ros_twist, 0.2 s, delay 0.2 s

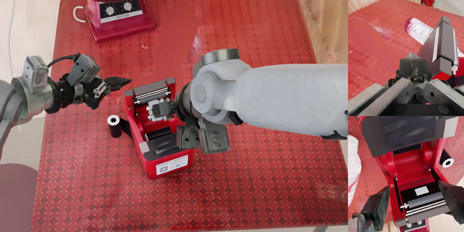R 607 8 147, 45 28 -85, -26 95 18, 66. L 687 90 152, 47 -78 -43, -86 -52 0, 0. Camera 113 20 914, 53 -3 -85, -5 -100 0

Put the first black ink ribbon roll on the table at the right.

right_twist: {linear: {x: -0.005, y: 0.016, z: -0.028}, angular: {x: -0.19, y: 0.16, z: 0.03}}
right_gripper: {position: 0.065}
left_twist: {linear: {x: 0.000, y: 0.000, z: 0.000}, angular: {x: 0.00, y: 0.00, z: 0.00}}
left_gripper: {position: 0.000}
